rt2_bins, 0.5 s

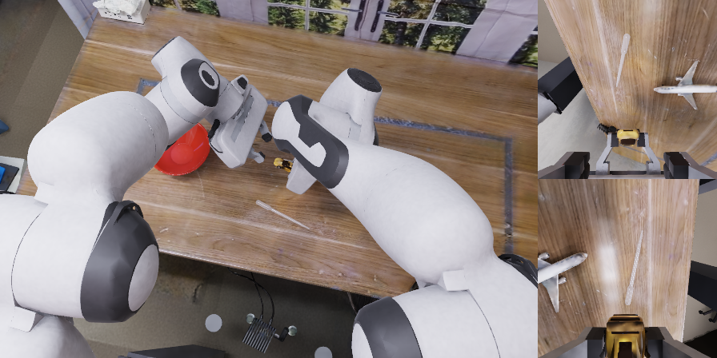R 523 19 157, -29 33 -90, -94 8 34, 25. L 543 96 201, -28 -71 -65, 94 -8 -33, 51. Camera 166 11 1022, 35 7 -94, 19 -98 0

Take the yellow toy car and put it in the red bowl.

0 127 128 129 128 128 128 190 122 111 114 131 129 127 80
